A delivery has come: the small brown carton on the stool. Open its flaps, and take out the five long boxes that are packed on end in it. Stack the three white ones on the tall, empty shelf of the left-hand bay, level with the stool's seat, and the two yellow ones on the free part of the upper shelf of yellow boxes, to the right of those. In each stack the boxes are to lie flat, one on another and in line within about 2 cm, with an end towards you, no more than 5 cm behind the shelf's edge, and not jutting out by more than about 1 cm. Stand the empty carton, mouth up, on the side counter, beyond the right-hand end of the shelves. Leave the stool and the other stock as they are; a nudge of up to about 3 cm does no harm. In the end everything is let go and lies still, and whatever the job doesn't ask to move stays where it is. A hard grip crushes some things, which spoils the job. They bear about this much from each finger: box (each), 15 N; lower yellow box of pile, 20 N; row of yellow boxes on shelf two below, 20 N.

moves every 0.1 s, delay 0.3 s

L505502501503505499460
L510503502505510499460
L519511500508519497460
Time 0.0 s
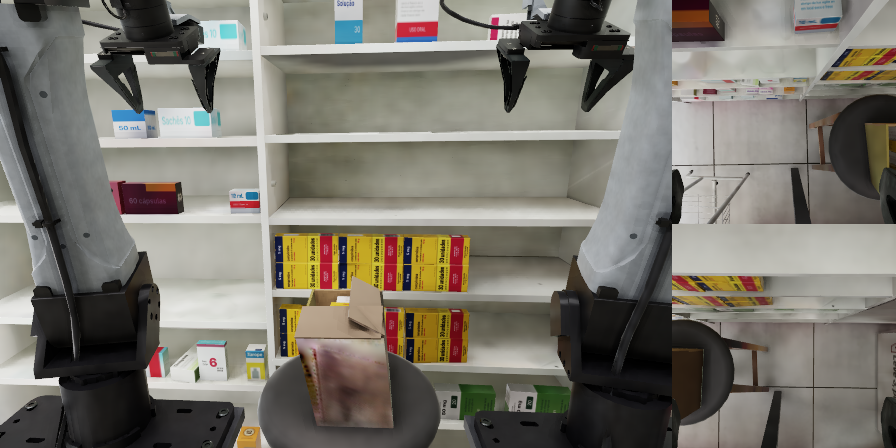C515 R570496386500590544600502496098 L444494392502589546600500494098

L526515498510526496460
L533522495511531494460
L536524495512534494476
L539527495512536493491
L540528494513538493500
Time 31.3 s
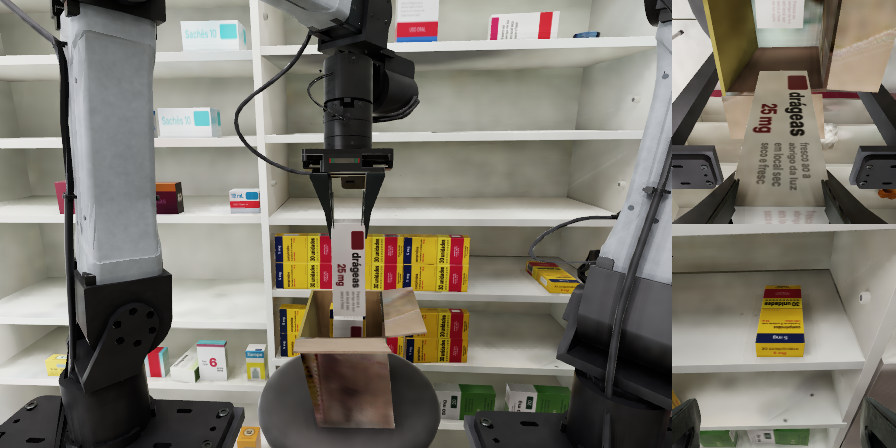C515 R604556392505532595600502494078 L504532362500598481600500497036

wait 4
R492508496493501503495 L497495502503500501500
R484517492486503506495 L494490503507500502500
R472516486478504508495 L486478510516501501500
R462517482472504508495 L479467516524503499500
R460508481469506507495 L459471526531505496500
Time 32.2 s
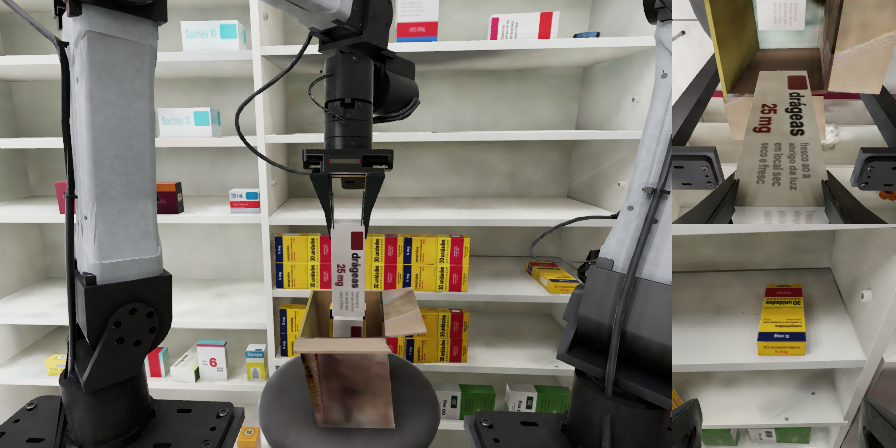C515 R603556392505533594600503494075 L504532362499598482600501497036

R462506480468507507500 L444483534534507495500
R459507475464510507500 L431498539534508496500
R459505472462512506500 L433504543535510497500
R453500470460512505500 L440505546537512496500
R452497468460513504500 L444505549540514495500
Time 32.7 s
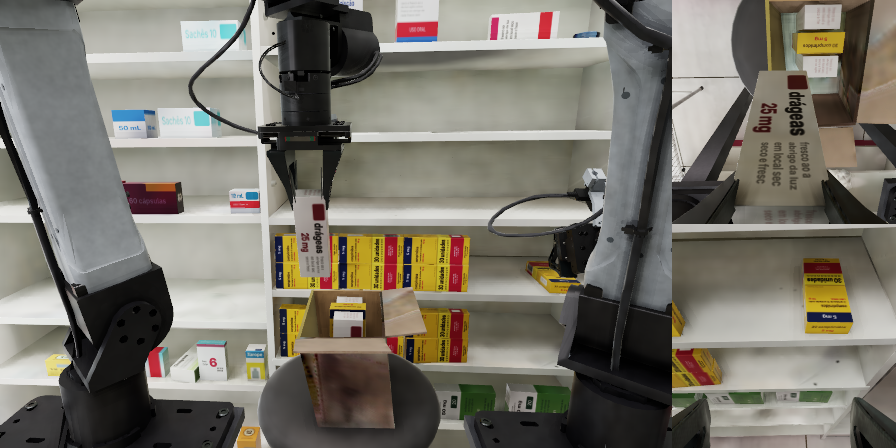C515 R588551389505553585600501494069 L489525369501599510600499496036

R448498469458513503500 L445507550543514496500
R446499470458513501500 L447507551545516497500
R443500472459512500500 L447509550546516500500
R442499474460512498500 L446509551547516502500
R438500474461511498500 L447509547546515504500
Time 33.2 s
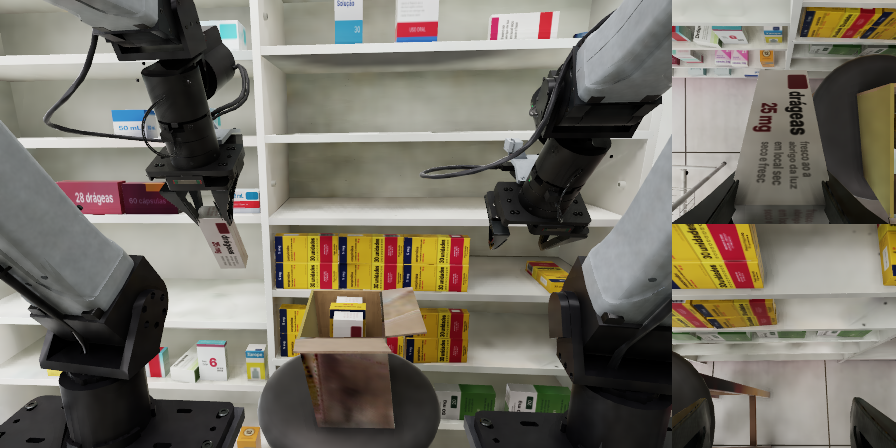C515 R562543386500580559600503495069 L456532379503589546600498497036

R434496477462509498500 L447506544545514507500
R432497479463508498500 L452502540542513508500
R431499479463507498500 L455497536541512510500
R431507485467505499500 L459491533539511512500
R432515491471503499500 L460486530538510513500
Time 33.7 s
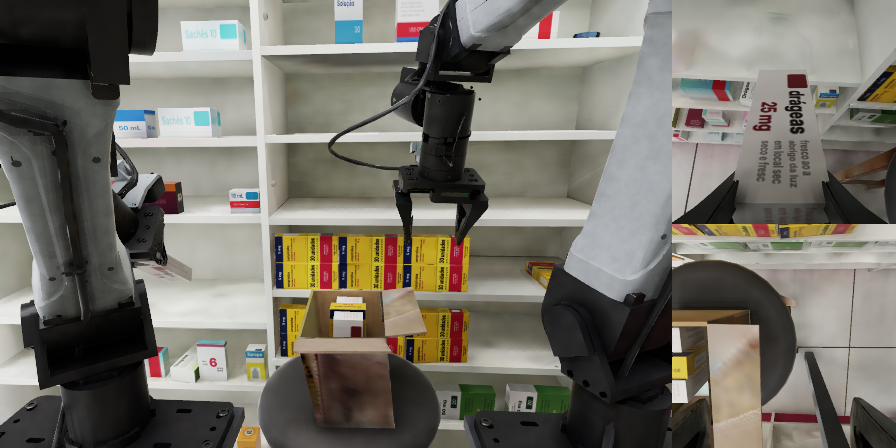C515 R531541383498598517600503495069 L429550387505568573600493500036

R456533495481502499500 L459487529535508512500
R479548496489502498500 L458489527533507511500
R501542489493502496500 L465488523526505510500
R508532489494501494500 L471487517520504510500
R506519493496501495500 L486479512516504510500
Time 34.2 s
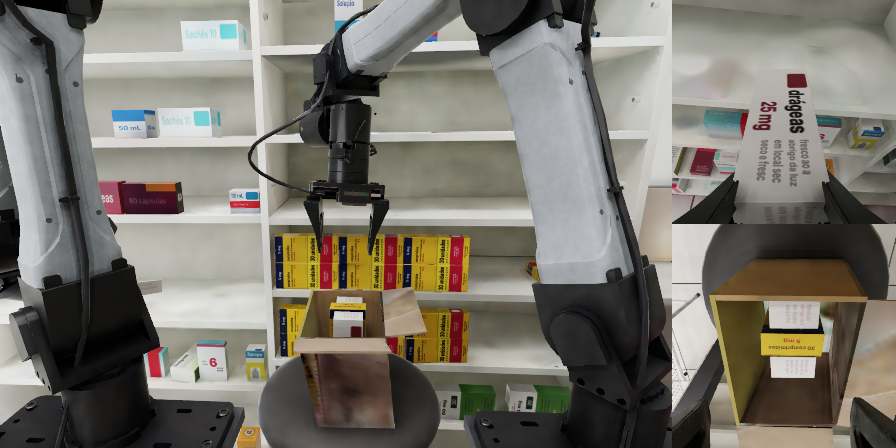C515 R503547384494599487600505494069 L412564393506548588599489499036

R505513495496501496500 L496480508512505507500
R505510496497501496500 L503481506509505505500
R505509495496501495500 L504483505508505504500
R505508495496501495500 L504485504507504504500
R505508495496501495500 L504485504507504504500
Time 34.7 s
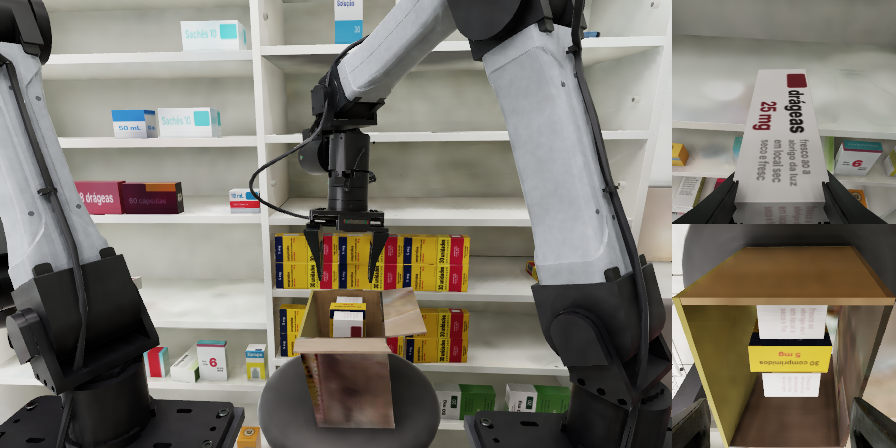C515 R503554381495598483600504493069 L402566397503536593600494499036

R505506495497500495500 L504487503506504504500
R505503496498500496500 L504491502504503503500
R504500497 L503495501502502502500
R503500499 L502498500
R502500499
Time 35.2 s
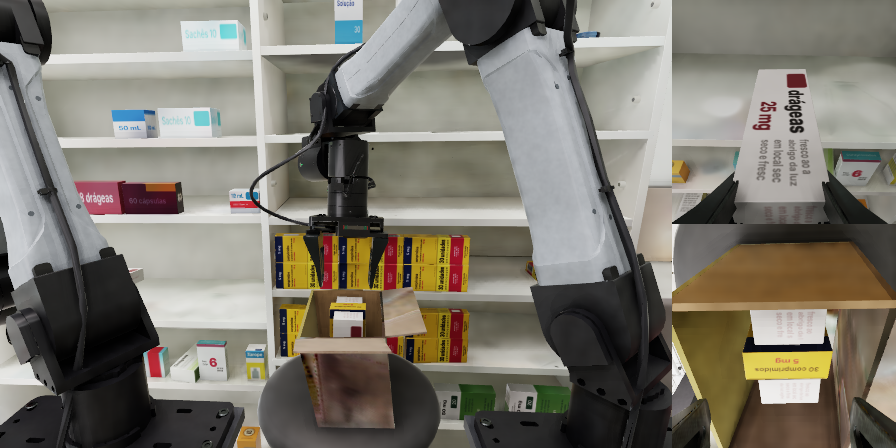C515 R503556381497598481600502492069 L402563398505531595600497496036

hold
hold
hold
hold
R497507504501499501500 L496500506501499501500
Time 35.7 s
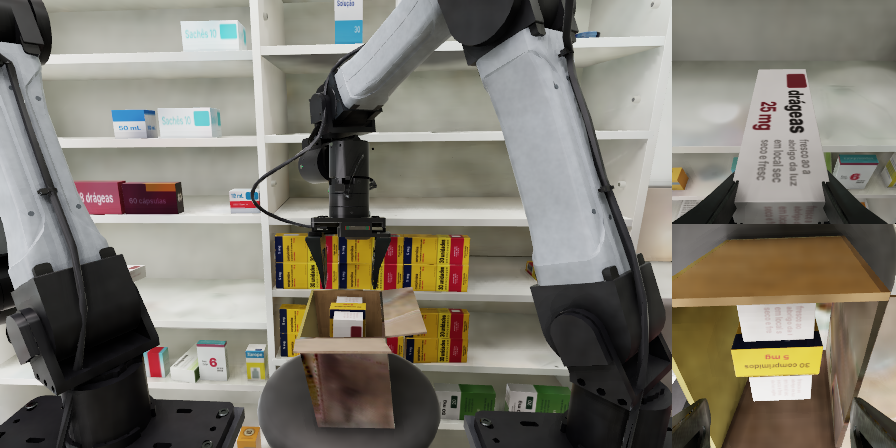C515 R505557380499598480600500492069 L403563398506530595600497494036

R494515507503498502500 L492502513503498503500
R494526507503498502495 L485512526504498503500
R495534506502498502495 L480524537505498501500
R497532502501498501495 L475535545505498500500
R498528500500498501495 L473540548505498499500
R498516501501498502495 L472540549504498499500
R497508502502498502495 L473541549503498499500
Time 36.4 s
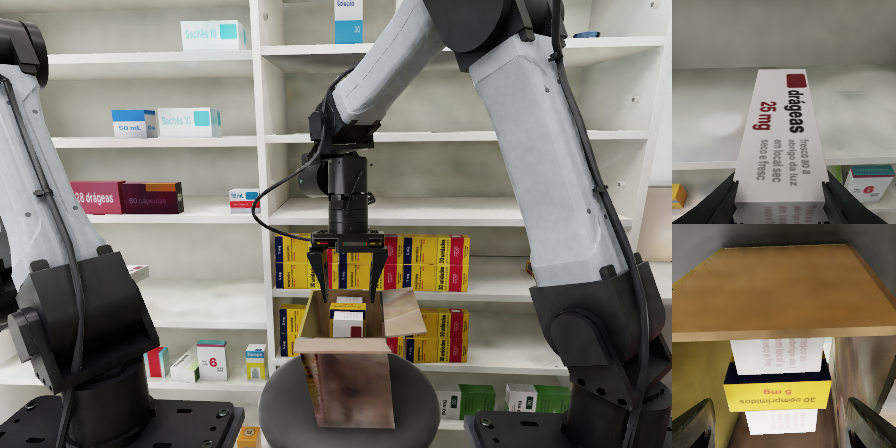C515 R504564381500598479600499492064 L400567406508526596600499492036

R497504502502498502500 L477535545501498498500
R497503502 L480532541498498497500
R498502501 L484522529498498497500
R498502500 L486517521499498498500
R498502500 L492517509498497497500
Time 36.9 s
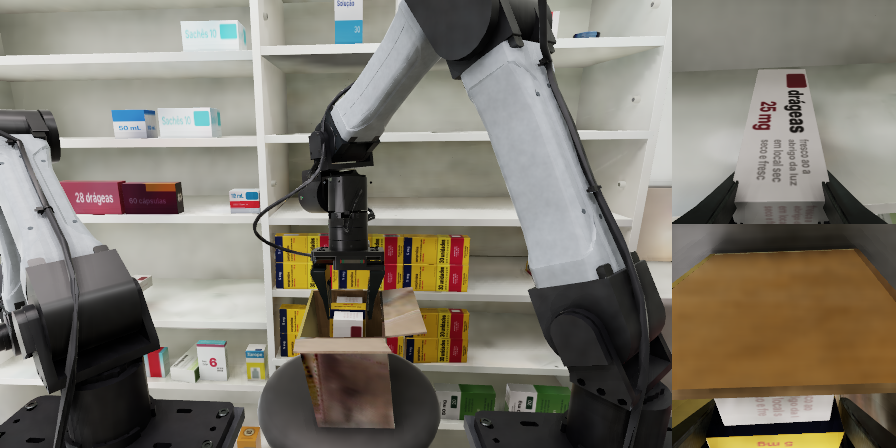C515 R505569380500598479600499492056 L390581426510520597599501490036

L497519503497497497500
L500519500496497496500
L500517500496497497500
L500517500496498497500
L501517500496498497500
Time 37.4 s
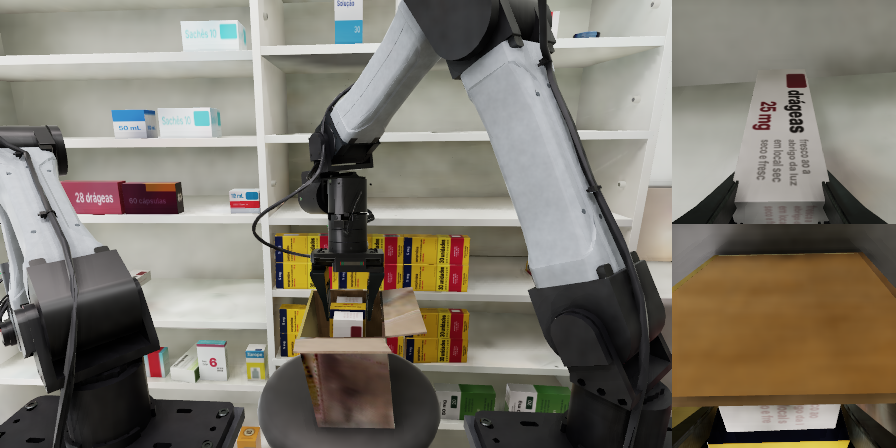C515 R504569381499598480600499494056 L386581433510518598599502490036

L501515500497498497500
L500509500
L499503500
L498498501
L498498501
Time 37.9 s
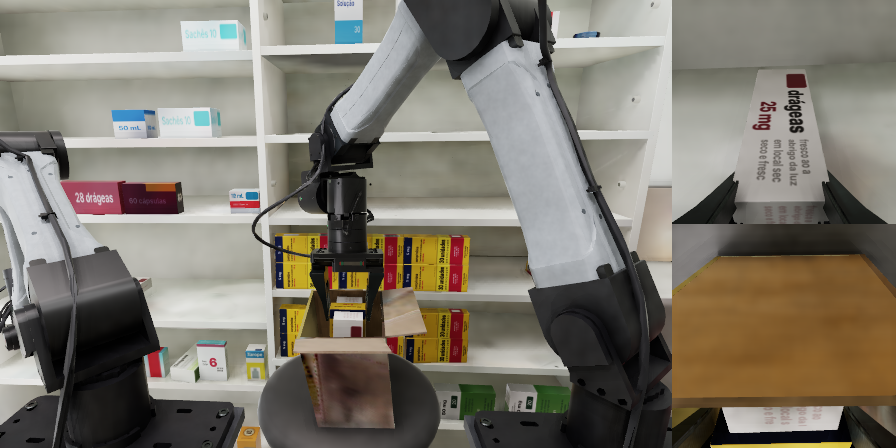C515 R504569381499598480600500494056 L387585432509521597600499491036

L499498500
hold
hold
hold
R501500500500500500495 L500501500
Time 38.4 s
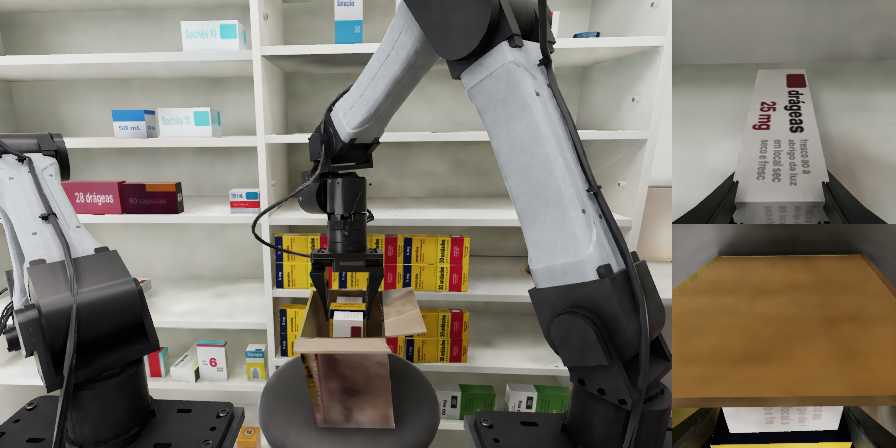C515 R504569381499598480600500494056 L386586433508521597600499492036

R501500500500500500495 L500503500501500501500
R500500500500500500495 L500506500
R500500500500500500495 L500509499
L500507499
L500502500
R501486499 L499498501501500501530
R502472498 L498496501501500502530
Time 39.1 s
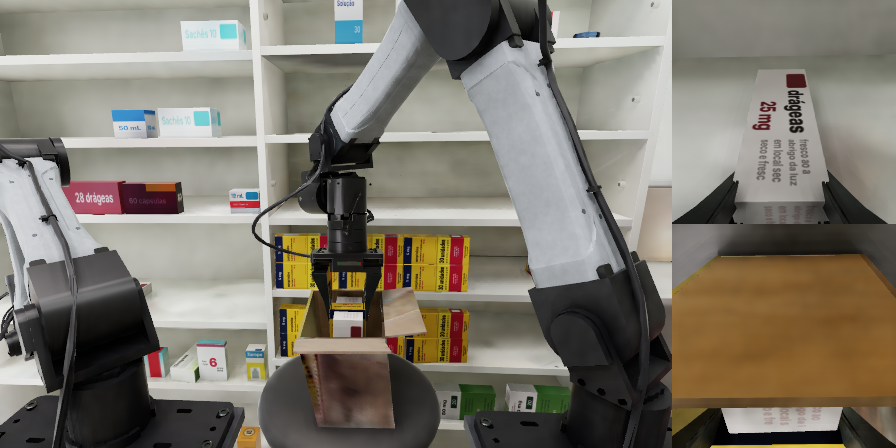C515 R504569381499598480600500494049 L386588432508521597600498492036

R504454495499500499500 L498497501501500501517
R504438495499500500500 L499497501
R504427494499500499500 L499490492503502503500
R506426491497500498500 L500484482504503505500
R506429492497500498500 L502485466502504504500
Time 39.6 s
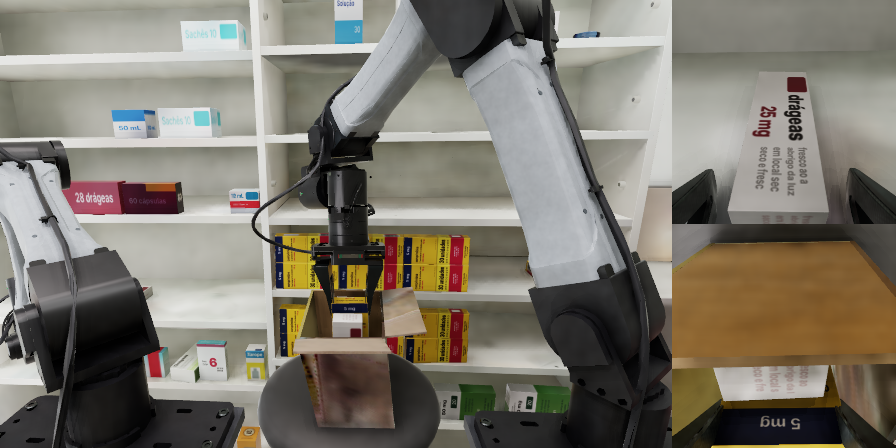C515 R505564380501598478600498494049 L386589432508522597600498492065

R505433492498500499500 L500483453500503502500
R503449495499500500500 L499464448497502501500
R502465498501500501500 L502449448494502499500
R503480497 L503437455494502500500
R503487497 L502437461495501501500
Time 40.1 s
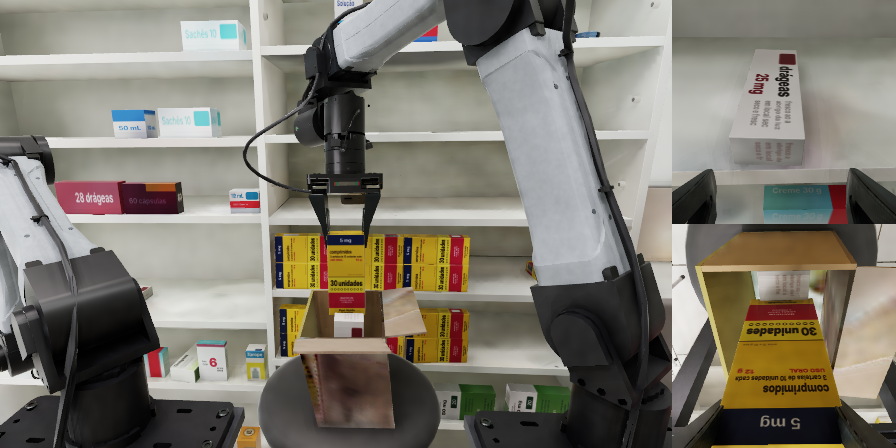C515 R503540382500598480600499494049 L387589421508524597600496493065

R502489498 L503458472496501500500
R501489500 L506478481496501497500
R500490500 L509497490496502495500
R500491501 L511503492497502494500
R500494500 L508500494498502496500
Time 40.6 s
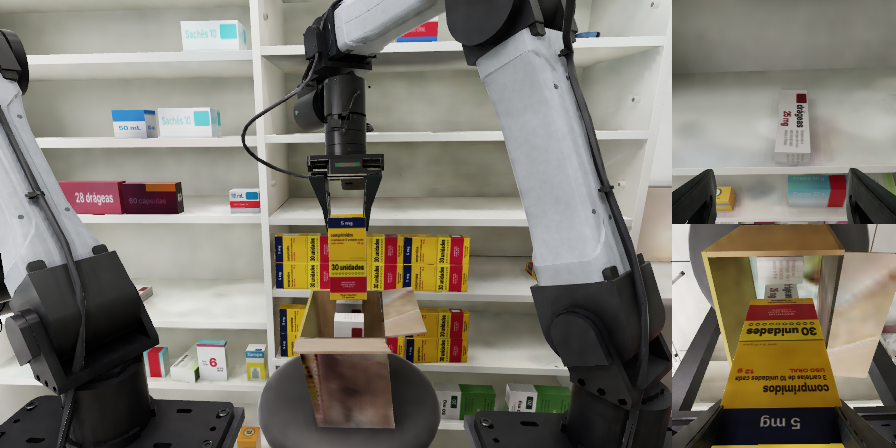C515 R504536381500598478600498494049 L383564406503527596600502497065

L507497495499502498500
L506496496
L505494496
L504494497
L503496498
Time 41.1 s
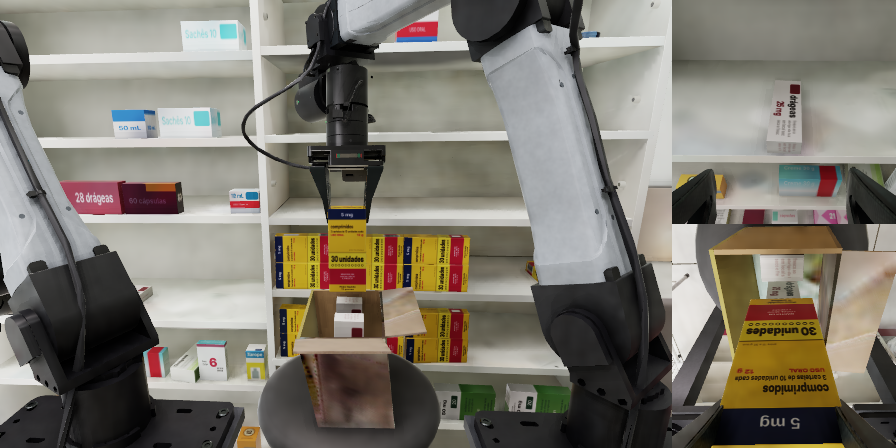C515 R504533381499598480600500494049 L385566405504531595600498496065

L502499499
hold
hold
hold
hold
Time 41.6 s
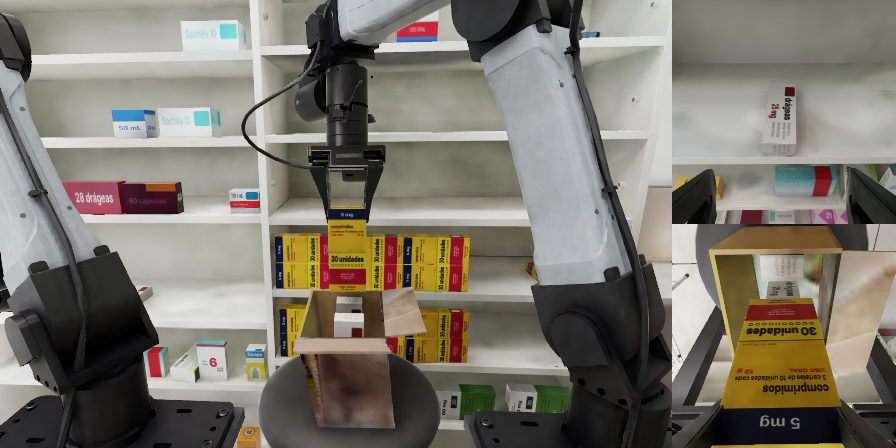C515 R504533381499598480600500494049 L386564404506530595600498495065

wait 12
R504496503503501498500 L507504498495499499495
R508490505507502497500 L515508496490498497495
R518480512517501498500 L535505489481497496495
R526470518527500499500 L551501484473496496495
R545472521535498500500 L568495478468496496495
R559481524540497500500 L573493473464495495500
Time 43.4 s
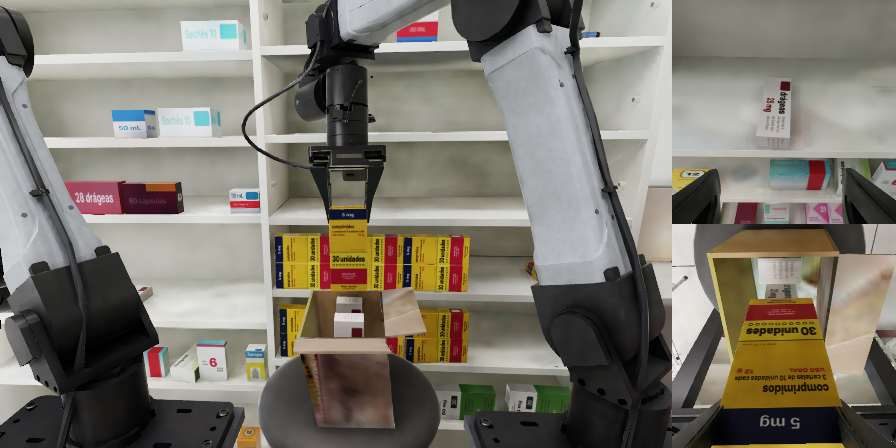C515 R505533381500598482600499494049 L388564402505534594600496496061

R570495525540497498500 L571491471463493496500
R570501528541496498500 L568489471462491497500
R564506531543494499500 L568492469462489497500
R560507532544492500500 L566493468463487498500
R558510532546491499500 L565493470465486500500
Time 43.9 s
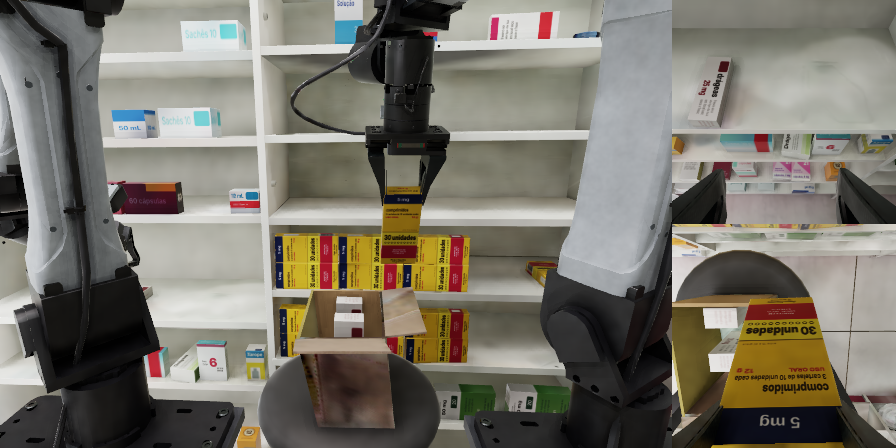C515 R526527383500598519600501495049 L415551399504558581600499496056

R556509533548489498500 L564493471466486502500
R555509532549489496500 L565497473467487503500
R555504531550488494500 L564499475468487504500
R551502528546489492500 L565503477468488505500
R547499525542490491500 L566503478470489506500
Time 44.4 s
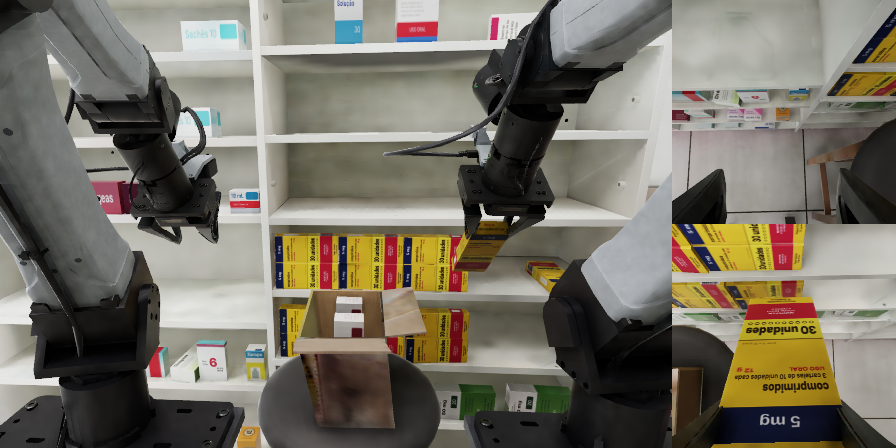C515 R556541384502581558600502494049 L450541395506582557600497494056

R538492523538490490500 L569502479472490506500
R535490520534492490500 L572501479473492506500
R527489516526494492500 L571507485477494505500
R523489513520497493500 L570513491480496504500
R513481513516496492500 L545533494487497504500
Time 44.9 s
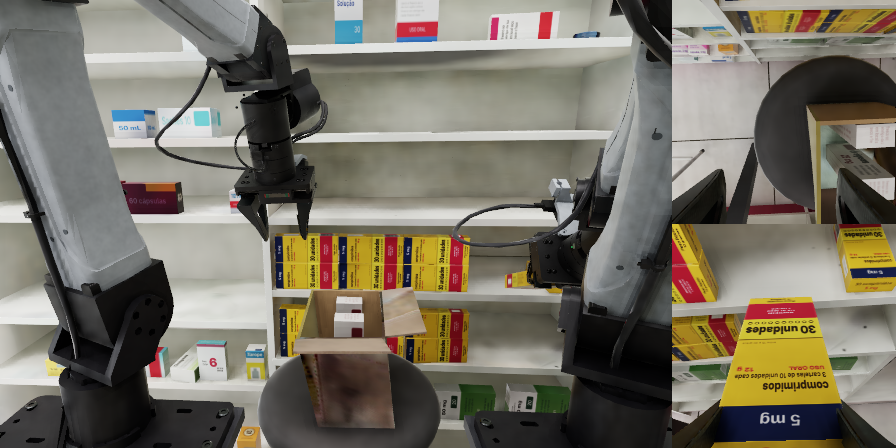C515 R578557385504558581599505491049 L485540391507597525600495493056

R506481509512496493500 L522548497493498503500
R501480507510496493500 L498546491495498505500
R500484505508497495500 L491536490496499506500
R500486504507498496500 L494521494497499505500
R500488504507498496500 L496513497498499505500
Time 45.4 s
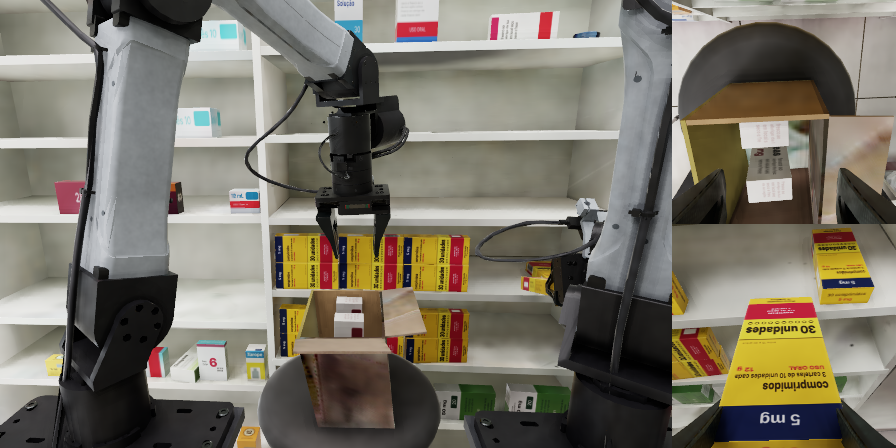C515 R585560387505549587600505492049 L507549389506600508600495494056

R500490503505498497500 L497510498498499505500
R500493502504499498500 L496510496498500505500
R500497501 L495509496497500505500
L495509496497500505500
L494508496498499505500
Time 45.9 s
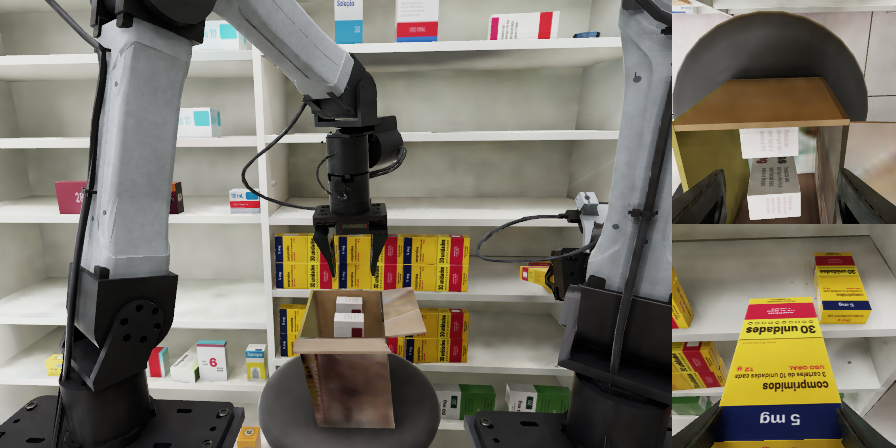C515 R586557388504543590600502494049 L506554388505600507600495495056

R500502499 L495505497499499504500
R499503499 L495501498500500503500
R499503499 L496500498
R499503499 L497500498
R500503499 L499500498
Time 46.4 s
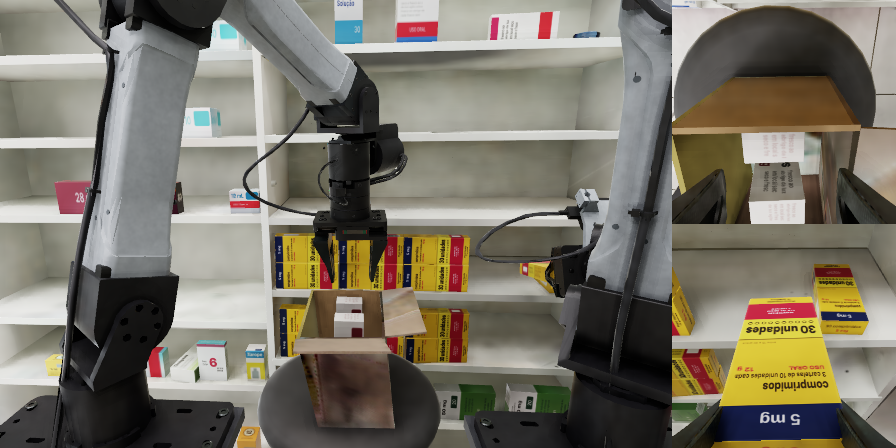C515 R586556389505541591600500495049 L506556388503600505600497496056

R500503499
R500503499
R500503499
R500502499
R500502499
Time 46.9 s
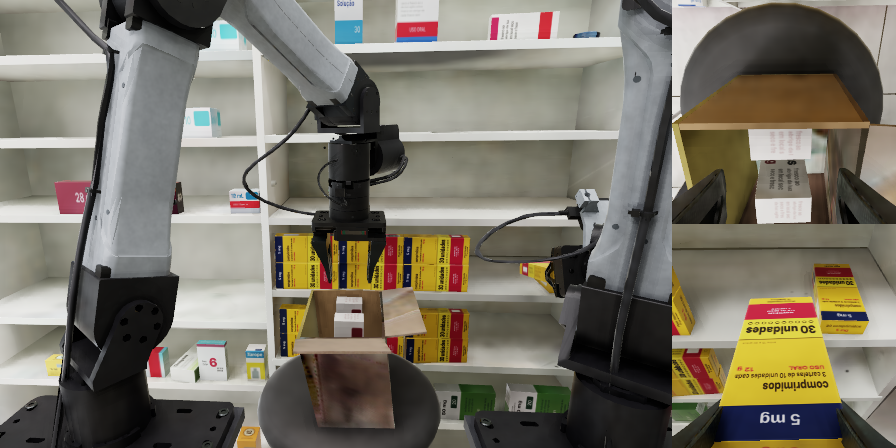C515 R586556389505541591600500495049 L505556387501600505600499496056

hold
hold
hold
R507490511505501498500 L501507500498500499500
R514479522511502495500 L503514501496501498500
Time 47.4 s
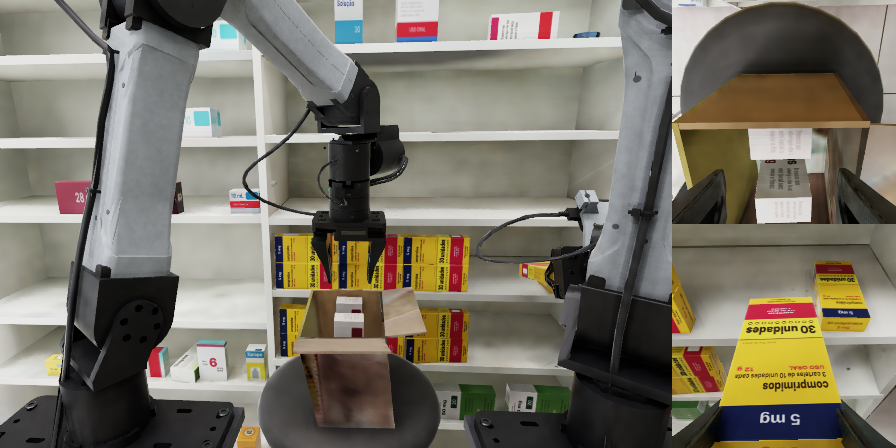C515 R585556388504542591600501495049 L505556387501600505600500495056

R522478535516502494500 L503526501496500498495
R529474546521503492500 L505534502497500498495
R532482554522503494500 L502533500498500498495
R532485558523503494500 L502527501498500498495
R532490559520503495500 L504515503500500497495
R529494557517502495500 L505507505500500497495
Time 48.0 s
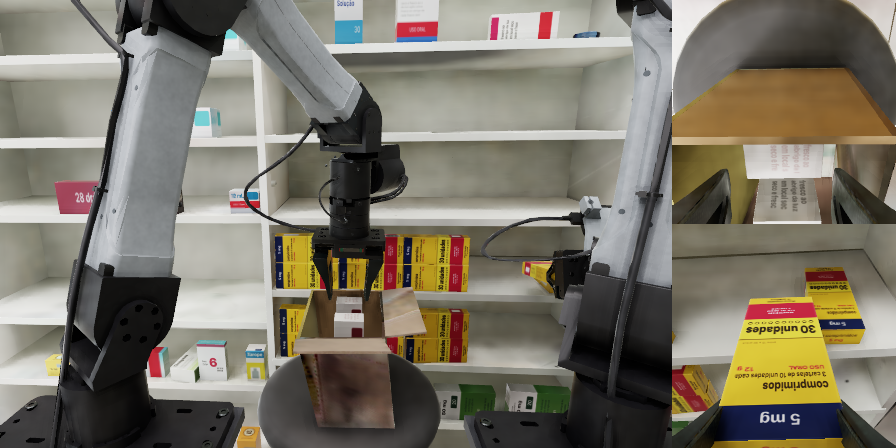C515 R590559396505537593600504493049 L504564385498600501600502495051

R526496549512502496500 L505503504500500497500
R523502542506501498500 L504502503500500497500
R515501528504501498500 L504502503500500497500
R509502519 L504502503
R502503509 L502502502
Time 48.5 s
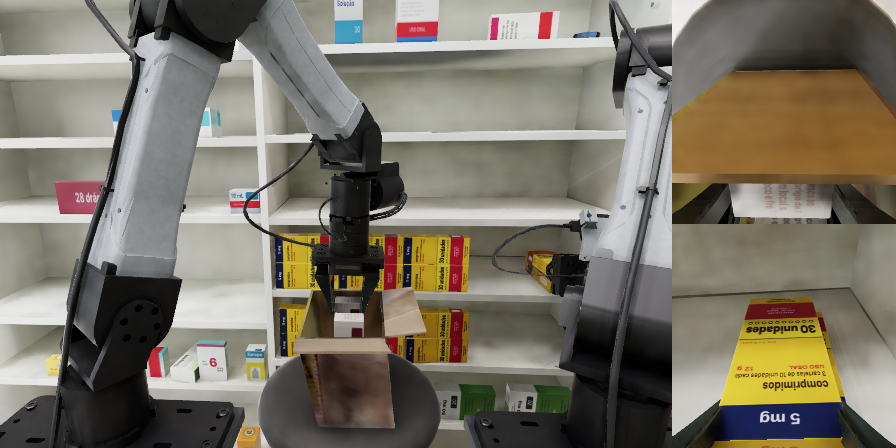C515 R602564417507523597600504492049 L504569385498600500600502495043

R500502506 L501502501
R500499505
R500499505
R500499505
R500499505
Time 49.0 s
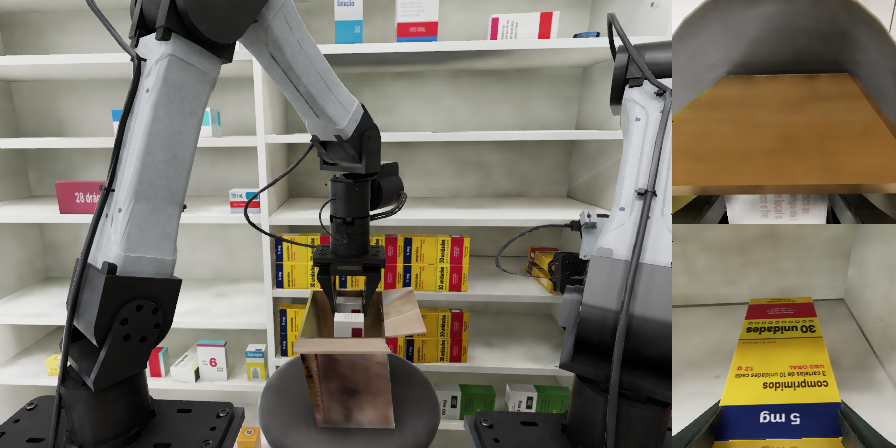C515 R605565422507521597600503492049 L505569386500600500600500495043

R500499504
R500499502
R501498501
R501498501
R500498501
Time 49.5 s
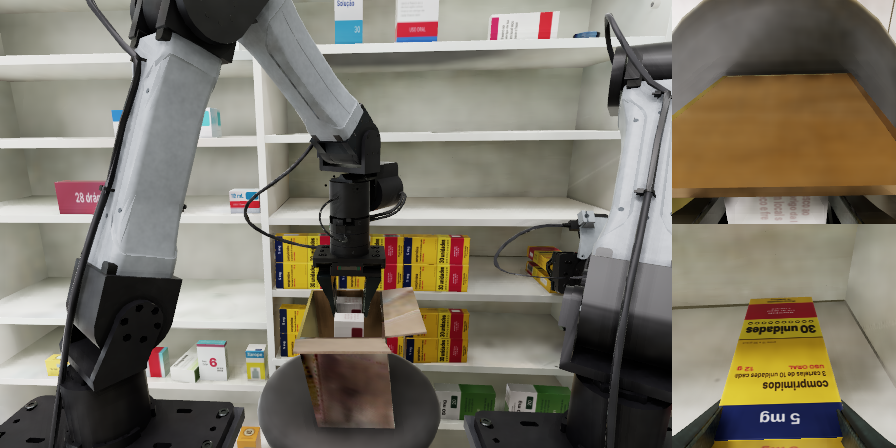C515 R605565423508521597600503492049 L505569386501600500600499495043

R500498501
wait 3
R500499500502499499500 L500500500500500500495
R501499501503499498500 L499500500500500500495
R500505500501499499500 L499500500500500500495
R499509499499499500500 L500499500500500500495
R499506499 L500499500500500500495
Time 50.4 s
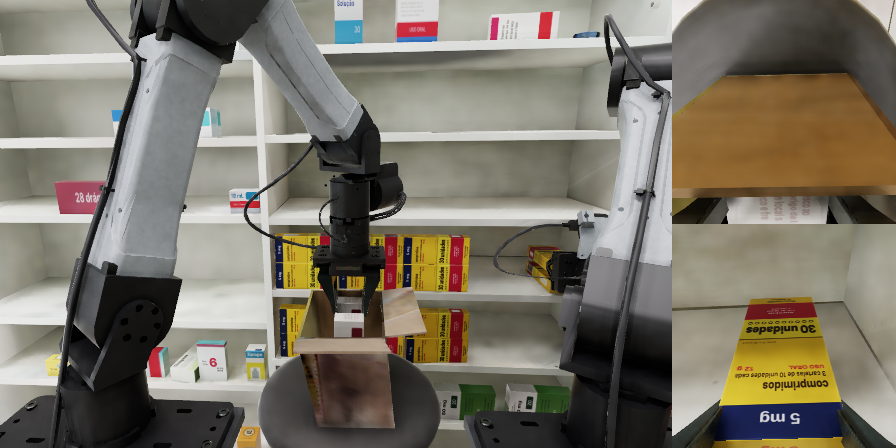C515 R605565423508520598600502491049 L505569386501600500600499495040

R499503499
R500501500500499500530 L500486498
R500500500500499500530 L500473496
R499501500500499500517 L497455492499500501500
R499502499 L496439490499500501500
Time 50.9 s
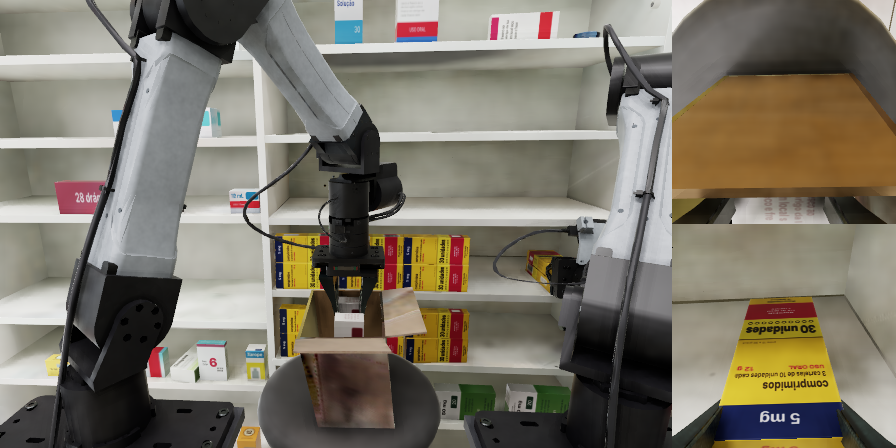C515 R605567423508521597600503491055 L505569386501600500600499495036

R497496490501498499500 L497427492499500501500
R495490483503497497500 L495424491
R492491469501496497500 L496428492
R492491460500496497500 L495433491498500501500
R492487448495496499500 L498449494500500500500
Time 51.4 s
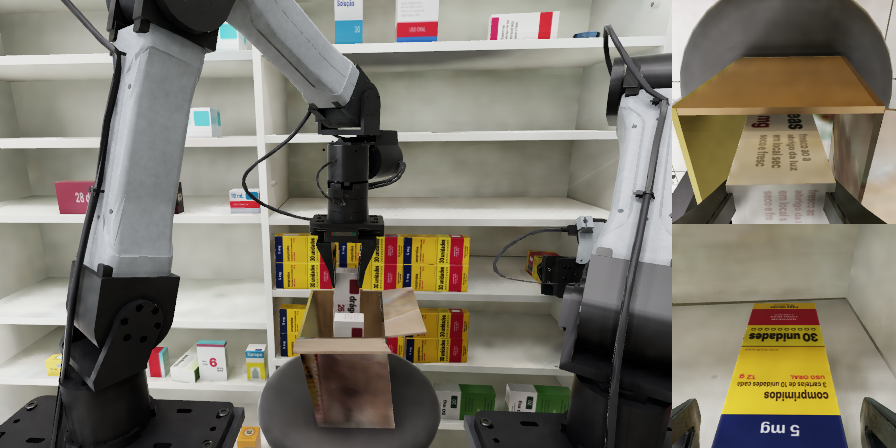C515 R604567422507520598600503492078 L504554385500600498600500495036

R491481442492494500500 L499464496501500499500
R496471447493495499500 L499478495
R499471453493495499500 L499484496
R498483467494497500500 L500486497
R497494477494499502500 L501487498502500498500
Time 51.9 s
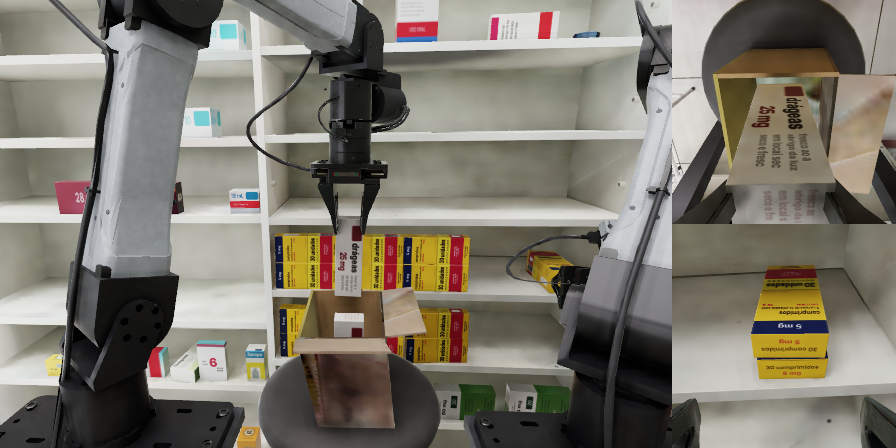C515 R603564403505526596600504493078 L505537386499600498600501495036

R493507486494498505500 L502487499503500498500
R492510491495498505500 L502487499503500498500
R494506494496499503500 L502487499503500498500
R495503495498499502500 L502489499502500498500
R496501496 L502494499
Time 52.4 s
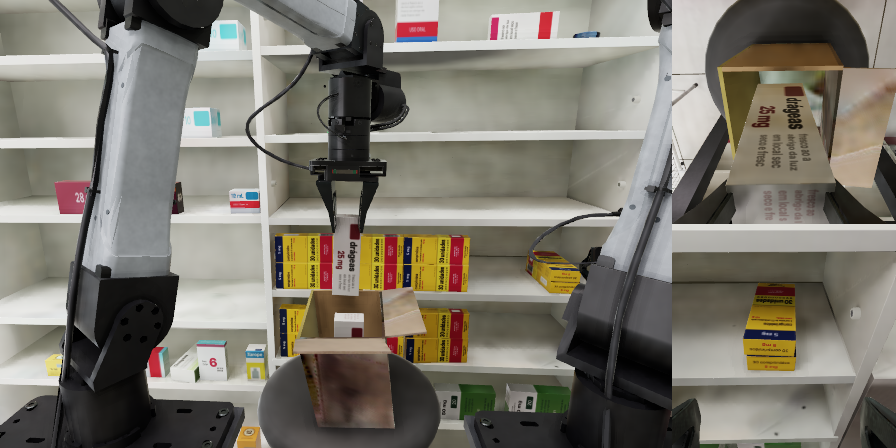C515 R605555394506528596600500493078 L504536385499600497600501495036

R496500496
R497500497 L500502499
R498500497 L500502500
R499501499 L500502500
L500502500
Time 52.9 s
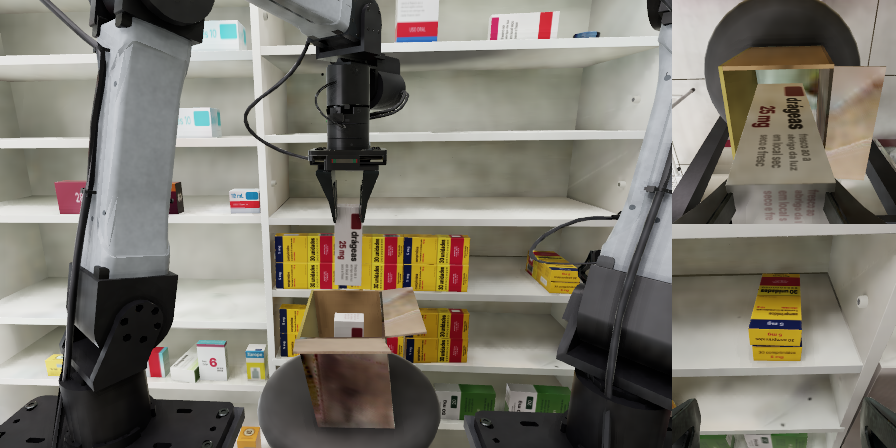C515 R604556393505530595600501494078 L505533385501600500600499495036

L500502500
L500502500
L500502500
L500502500
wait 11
L496496503504500501500
L491491505508500503500
L482479512517502502500
L475466518525503500500
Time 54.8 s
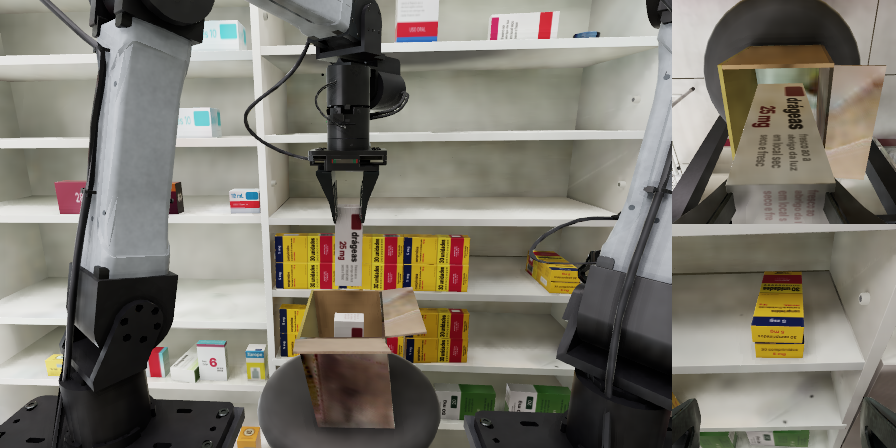C515 R604556392505531595600502494078 L505533385501600499600499495036

L457466522532504497500
L442473526535506496500
L428486526534505497500
L429491528534507498500
L436494531536509497500
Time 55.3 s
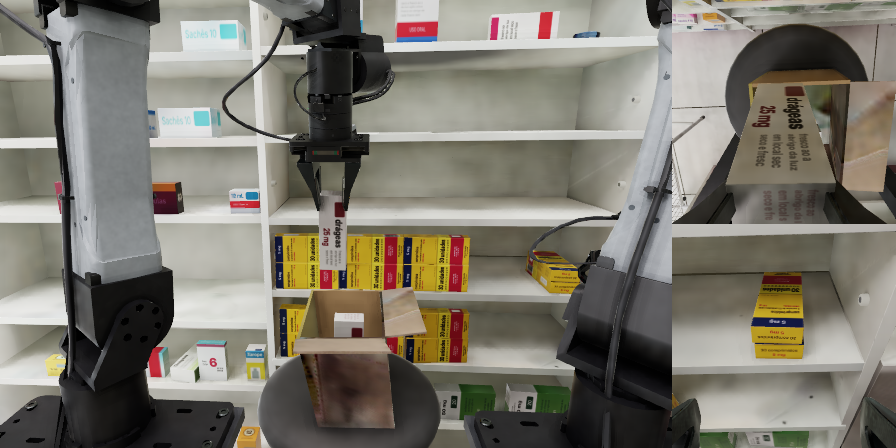C515 R604556392505531595600502494078 L496528386501598518600500493036

L439496532538511498500
L442499532539512498500
L444499534541513499500
L445502535541513501500
L446504535541513503500
